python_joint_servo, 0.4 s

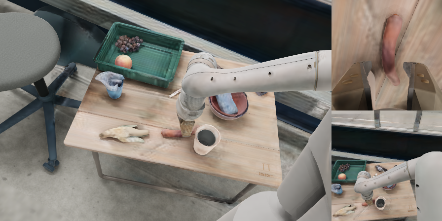R joints 1 43 66 103 -43 64 -26, 430 101 69, 0 0 -100, 94 33 0, 66. Camera -64 182 859, 57 -1 -82, 16 -98 12
arm.servo_j([0.018, 0.743, 1.151, 1.789, -0.745, 1.123, -0.447])
arm.gripper.move(0.066)

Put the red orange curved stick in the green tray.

arm.servo_j([0.034, 0.785, 1.130, 1.797, -0.791, 1.098, -0.423])
